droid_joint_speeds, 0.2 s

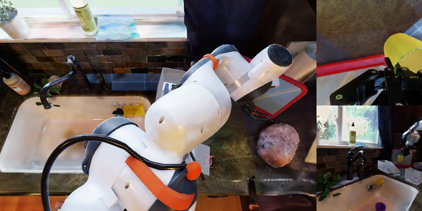R joints -27 34 -13 -84 20 128 -12, 623 -438 166, 25 -1 -97, 58 80 15, 6. Camera 165 -171 850, 47 7 -88, 13 -99 -1

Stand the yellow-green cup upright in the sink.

[0.19, -0.41, 0.01, -0.50, -0.12, 0.13, 0.09, 1.00]
